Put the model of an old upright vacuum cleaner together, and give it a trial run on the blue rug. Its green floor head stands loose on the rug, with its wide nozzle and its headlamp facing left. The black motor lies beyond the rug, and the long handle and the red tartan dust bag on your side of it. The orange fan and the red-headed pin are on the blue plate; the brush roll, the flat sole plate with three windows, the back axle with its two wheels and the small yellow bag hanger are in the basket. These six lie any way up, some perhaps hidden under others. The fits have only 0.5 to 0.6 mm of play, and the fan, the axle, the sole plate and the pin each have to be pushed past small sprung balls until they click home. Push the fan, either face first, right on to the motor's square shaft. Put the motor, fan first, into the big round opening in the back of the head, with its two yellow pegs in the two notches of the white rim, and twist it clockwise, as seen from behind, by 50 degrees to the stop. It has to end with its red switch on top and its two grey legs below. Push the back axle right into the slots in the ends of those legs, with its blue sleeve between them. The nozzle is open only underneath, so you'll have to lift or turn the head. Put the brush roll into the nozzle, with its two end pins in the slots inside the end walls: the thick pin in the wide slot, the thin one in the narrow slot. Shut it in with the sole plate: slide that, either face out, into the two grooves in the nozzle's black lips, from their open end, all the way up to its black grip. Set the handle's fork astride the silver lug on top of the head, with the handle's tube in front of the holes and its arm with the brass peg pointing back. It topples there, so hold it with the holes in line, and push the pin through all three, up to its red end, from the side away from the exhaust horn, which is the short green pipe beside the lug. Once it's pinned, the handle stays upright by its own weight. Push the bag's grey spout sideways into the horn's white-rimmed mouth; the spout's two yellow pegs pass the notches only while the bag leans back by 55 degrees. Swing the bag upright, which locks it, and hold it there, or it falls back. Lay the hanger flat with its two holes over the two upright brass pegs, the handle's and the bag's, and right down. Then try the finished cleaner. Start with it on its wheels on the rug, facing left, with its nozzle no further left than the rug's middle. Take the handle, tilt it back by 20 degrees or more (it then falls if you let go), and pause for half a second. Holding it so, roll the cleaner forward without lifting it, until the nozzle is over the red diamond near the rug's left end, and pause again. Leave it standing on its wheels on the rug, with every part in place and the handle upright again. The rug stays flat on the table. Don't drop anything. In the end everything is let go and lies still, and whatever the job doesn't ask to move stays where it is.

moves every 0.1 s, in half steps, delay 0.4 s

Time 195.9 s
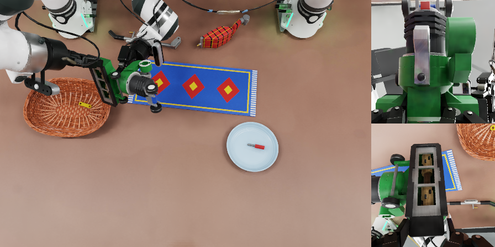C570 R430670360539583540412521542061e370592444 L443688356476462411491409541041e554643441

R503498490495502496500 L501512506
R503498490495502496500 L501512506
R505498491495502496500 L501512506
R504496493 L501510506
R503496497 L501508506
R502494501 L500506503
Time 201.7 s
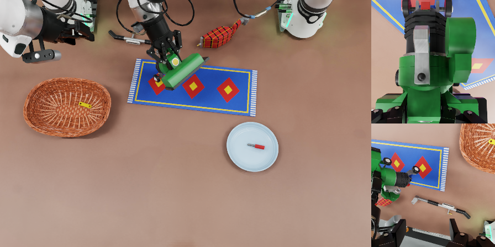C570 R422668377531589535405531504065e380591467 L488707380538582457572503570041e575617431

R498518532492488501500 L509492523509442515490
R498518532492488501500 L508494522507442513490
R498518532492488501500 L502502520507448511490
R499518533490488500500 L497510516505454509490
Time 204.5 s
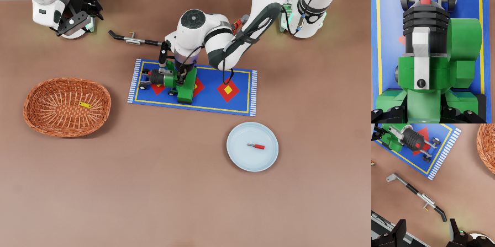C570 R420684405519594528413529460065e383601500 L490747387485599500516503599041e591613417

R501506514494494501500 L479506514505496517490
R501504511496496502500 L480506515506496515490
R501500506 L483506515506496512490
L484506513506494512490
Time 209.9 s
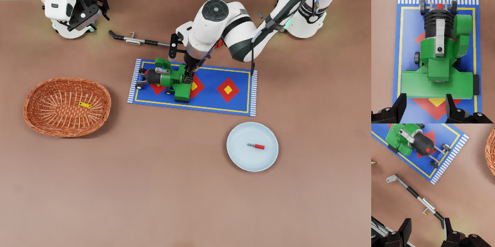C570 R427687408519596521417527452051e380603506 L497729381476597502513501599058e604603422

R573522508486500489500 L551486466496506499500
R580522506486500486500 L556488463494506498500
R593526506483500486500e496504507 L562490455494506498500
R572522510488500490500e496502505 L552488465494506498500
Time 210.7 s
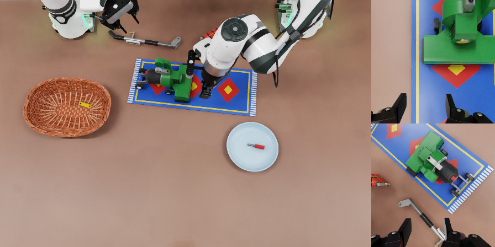C570 R451693409527596503420524444051e380607511 L513731367481598503514500599058e610603419

R578550528491488495500 L572490434494508495500
R567550529495484496500 L566488438494508495500
R552556537498478499500 L564488434494508495500
R541558544500470503500 L564488431494508495500
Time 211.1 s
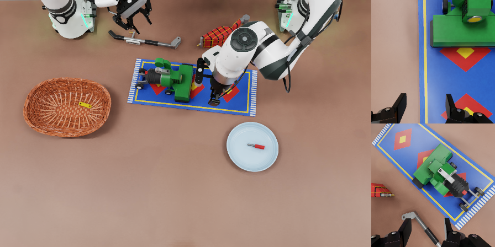C570 R461696410531595493422521441051e379608513 L522733361484599503516500599058e612603418

R532558547502468504500 L560490433493510496500
R526562550503464505500 L561494428493510496500
R522566552502462507500 L562496427494510495500
R518564551502462507500 L555498429494510495500
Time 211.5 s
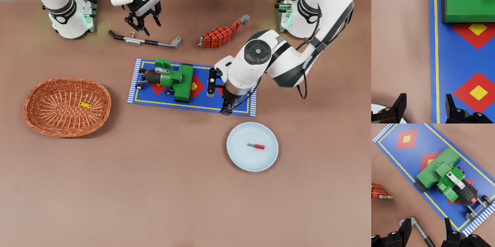C570 R468703413529595488426514434051e381609513 L533735352487599503516499599058e615603417

R517568552504462508500e508468452 L555500426495510496500
R513570554504460508500e510468449 L553504425495510496500
R512566551504462508500 L552506426495510496500
R510568552504462511500 L552506424495510496500
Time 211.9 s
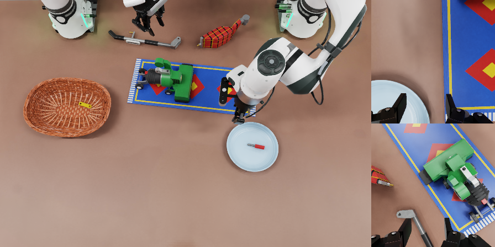C570 R470711420525596489437508423051e382608512 L544735344491600502517500598058e617603416

R510566552504462511500 L552504424497510497500
R509562546504464511500 L549502427497510497500
R509548533506472508500 L532500441497510497500
R511540527508474506500 L525498448496510499500
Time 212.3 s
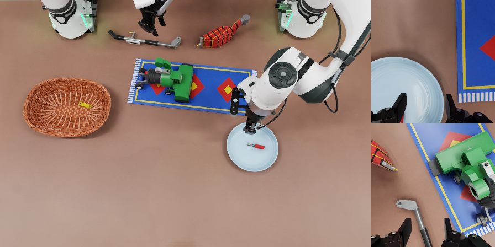C570 R471720426521597491450503413051e383606509 L554737335495600501518500598058e619605413

R514532524507476504500 L519498454496510499500
R515530525509478502500 L518496455496510499500
R518526525509480502500 L518494458496508499500
R518522525509482502500 L516494461497508500500
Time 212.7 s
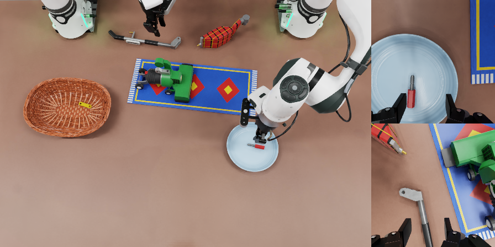C570 R470728432516598492463498407051e385605507 L562739327498600502519499598058e621608410

R519518524509484502500 L512494463496508502500
R521516522508486499500 L511494465496508502500
R522514521508486499500 L511494465494508501500
R519514521508486499500 L511494468494510501500
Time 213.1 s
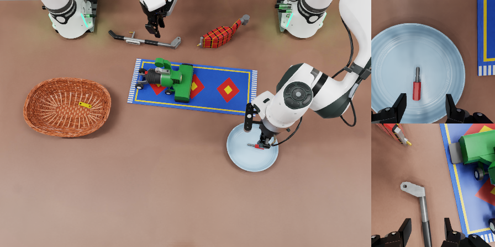C570 R470732434513599493470497405051e386604505 L566739324499600502520498598058e622609408

R520512519510486500500 L507492469494510501500
R520508516508488499500 L503492474496508502500
R521504515510492498500 L499490476496508502500
R520502514510492498500 L498490477496508502500
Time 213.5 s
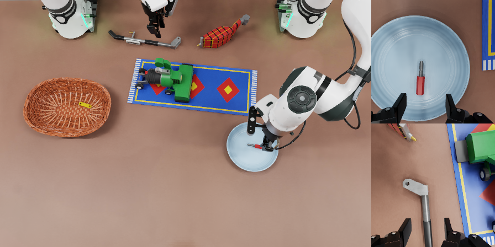C570 R470734436512599493474496403051e388604504 L568740321500600502520498598058e623610407

R520502514510492498500 L496490479496508502500
R520502514510492498500 L496490479496508502500
R517500511508494496500 L498490480496508502500
R511500509507498498500 L495492483496506502500
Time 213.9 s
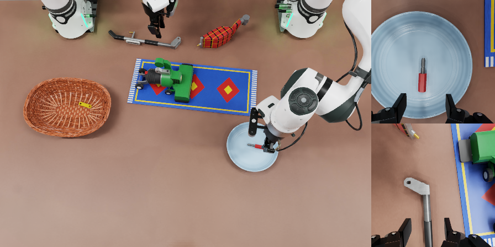C570 R470735436511599493477496403051e388604504 L570740320500600502521498598058e623610406

R506500505 L495494491
R502500504 L494498495
L496500499
Re497500503
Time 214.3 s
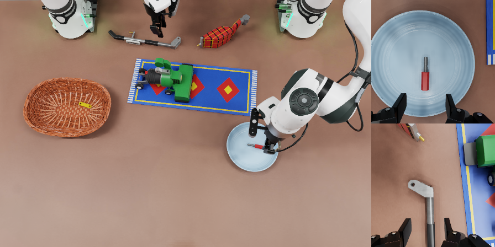C570 R472735438512599496479499402051e389603501 L570739319500600501523499597058e623611406

R497502497e497500503
R497500497
R496500499
R496500499
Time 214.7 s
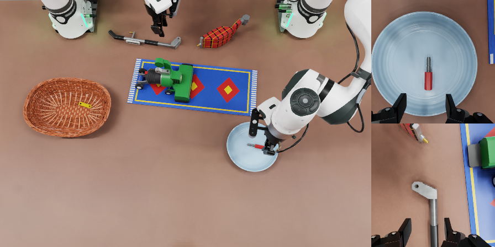C570 R473735438513599499479502402051e390602499 L569739318500600500524500597058e624611406

R496500499
R496500499
R496500499
R496512499500502500486 L500530500498500496476
R498522499500500500486 L500560500499500492476
R500530500500500500487 L499582502499500489477
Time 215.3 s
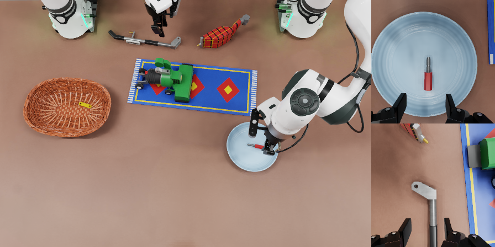C570 R473735438513599498480501402051e390602499 L569739318499600500524500597058e624611405

R504554498 L496584502498498490492
R508572499 L494572498499496492500
R513578500506502499500 L495554493498494493500
R518570500507500498500 L499536489497494495500
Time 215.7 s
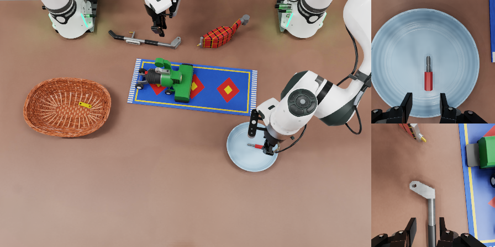C570 R472736438512599497480499402036e391602498 L570742318501600499526500596038e623612404

R523556498505498497500 L500524490497494495500
R523546493504498495500 L502518491497494495500
R520540491 L501514493497494495500
R519538490 L499512492497494497500
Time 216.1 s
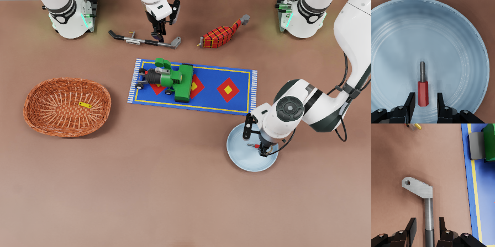C570 R471747438510599495479498402036e397604496 L569754319504600500527499596034e622618399

R514530489 L498508493497494497500
R514528489 L501506493497494497500
R514526489 L501504493498496496500
R516528487 L499502494498496496500
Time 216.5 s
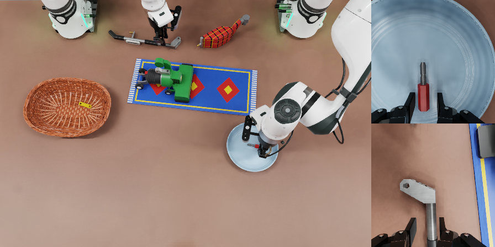C570 R472753438511599499478501402036e403606494 L570757318505600500527499596034e621619398

R516530487 L499502494498496496500
R516530487 L501502496498496496500
R516524487 L500502497498496496500
R514518489
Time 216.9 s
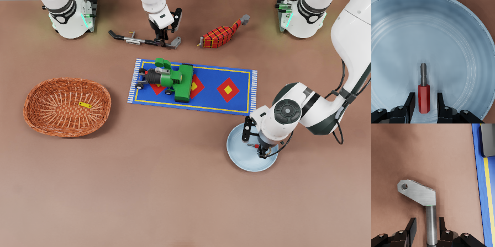C570 R472756439510599499478501402036e406608494 L570757318504600499527499596034e621620398

R514514489
R513512490
R513512490
R513512490
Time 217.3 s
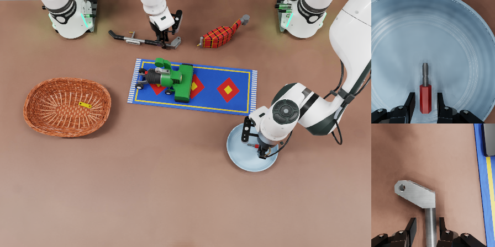C570 R472758438510599498478501402036e408610495 L570758318505600499526500597034e620620398

R510512490
R508510494
R504506498
hold
